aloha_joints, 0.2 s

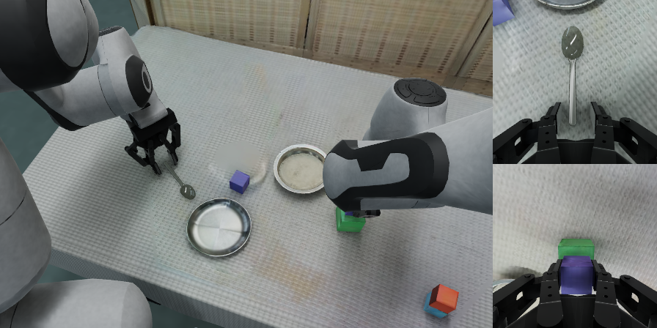R joints -4 5 22 -147 -3 151 51, 428 -103 91, 0 1 -100, -97 -25 0, 33. L joints 24 21 -6 -135 -16 138 110, 428 345 21, -19 -29 -94, -83 56 -1, 36. Camera -5 1 812, 52 17 -84, 32 -95 1
[0.414, 0.358, -0.107, -2.357, -0.276, 2.417, 1.926, 0.42, -0.062, 0.086, 0.383, -2.559, -0.046, 2.641, 0.888, 0.39]

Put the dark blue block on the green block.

[0.414, 0.342, -0.108, -2.360, -0.273, 2.406, 1.921, 0.42, -0.058, 0.135, 0.368, -2.545, -0.098, 2.668, 0.923, 0.00]
